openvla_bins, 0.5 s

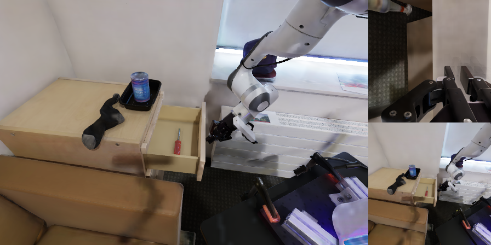R 119 83 840, -71 63 31, -70 -58 -41, 18. Camera 480, 5 -75 -66

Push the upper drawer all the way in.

77 124 130 130 121 140 52
